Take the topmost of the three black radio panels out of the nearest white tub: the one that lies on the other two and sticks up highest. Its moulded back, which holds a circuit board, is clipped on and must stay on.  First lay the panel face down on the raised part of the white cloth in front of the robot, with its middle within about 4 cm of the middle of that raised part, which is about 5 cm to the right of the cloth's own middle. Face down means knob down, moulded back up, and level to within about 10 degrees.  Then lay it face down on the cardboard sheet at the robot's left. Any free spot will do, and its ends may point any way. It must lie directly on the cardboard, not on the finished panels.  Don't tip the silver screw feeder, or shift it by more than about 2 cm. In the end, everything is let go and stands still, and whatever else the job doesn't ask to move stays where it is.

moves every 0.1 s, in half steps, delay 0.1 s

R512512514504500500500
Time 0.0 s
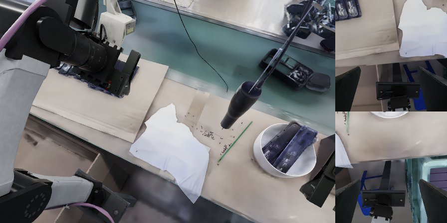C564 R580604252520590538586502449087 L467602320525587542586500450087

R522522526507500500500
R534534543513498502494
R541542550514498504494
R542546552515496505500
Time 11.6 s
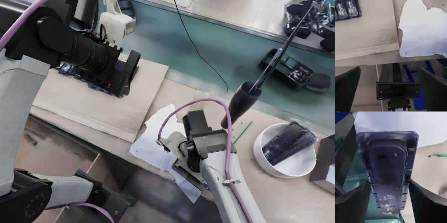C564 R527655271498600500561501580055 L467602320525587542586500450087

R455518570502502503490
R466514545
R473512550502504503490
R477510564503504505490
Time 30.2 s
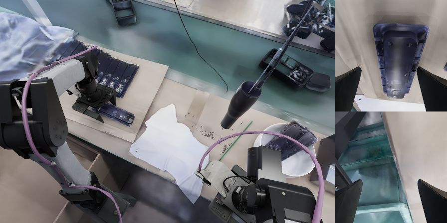C564 R551648247494600504562501578082 L440671331491599494540509591085

L476376546520500498500
L465372551520502498500
L475404540520504498500
L490440531518506499500
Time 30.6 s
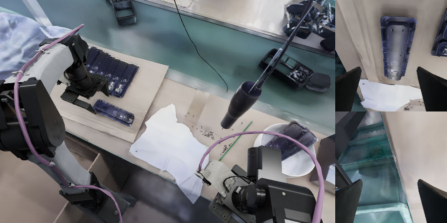C564 R551648247494600504562501578082 L434655337491600498538506592085

L504466514512506497500
L504468511511504498500
L505468513511504498500
L505468513511504498500
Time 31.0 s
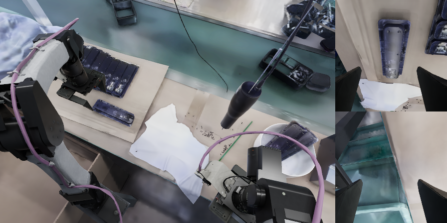C564 R551648247494600504562501578082 L434655337491600498539505592085

L504472511510504497500
L505478509508502498500
L506484503505502497500
L505492501
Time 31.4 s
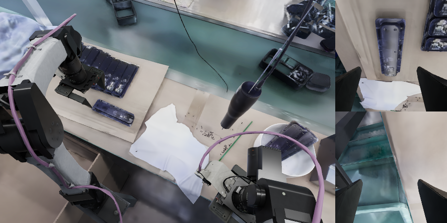C564 R551648247494600504562501578082 L434652338491600502540502592085

L504498500
hold
hold
hold
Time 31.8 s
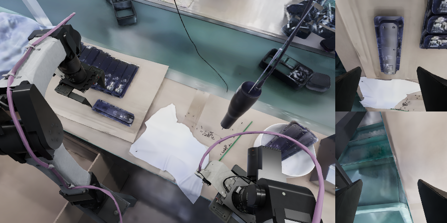C564 R551648247494600504562501578082 L435651338492600502540501591085

hold
hold
hold
hold
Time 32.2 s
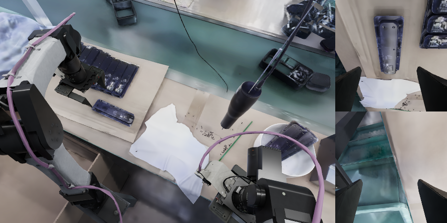C564 R551648247494600504562501578082 L435651338492600502540501591085

hold
hold
hold
hold
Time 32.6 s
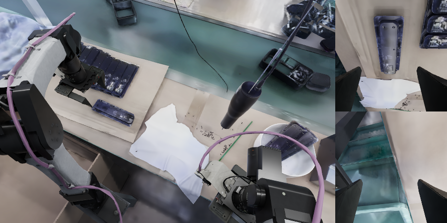C564 R551648247494600504562501578082 L435651338492600502540501591085

hold
hold
hold
hold
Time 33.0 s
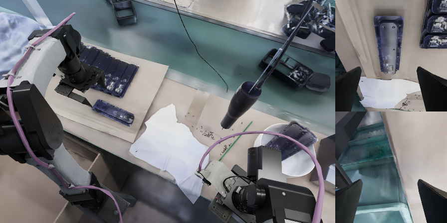C564 R551648247494600504562501578082 L435651338492600502540501591085

done
